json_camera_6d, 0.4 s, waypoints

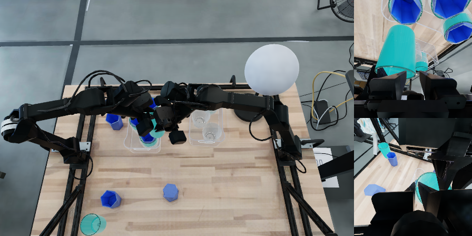R -71 42 835, -67 52 54, -37 -85 36, 6. L -92 -15 861, 64 13 76, -37 -81 45, 24. Camera 1018, -1 -43 -90
{"right": {"position": [-0.071, 0.042, 0.835], "rotation": [-0.646, -0.040, -0.762, -0.373, -0.855, 0.361], "gripper": 0.006}, "left": {"position": [-0.092, -0.015, 0.861], "rotation": [-0.677, 0.569, 0.468, -0.369, -0.812, 0.453], "gripper": 0.024}}

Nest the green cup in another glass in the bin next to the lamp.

{"right": {"position": [-0.064, 0.039, 0.838], "rotation": [-0.654, -0.055, -0.755, -0.349, -0.863, 0.365], "gripper": 0.000}, "left": {"position": [-0.124, -0.001, 0.828], "rotation": [-0.712, 0.494, 0.499, -0.258, -0.845, 0.468], "gripper": 0.026}}
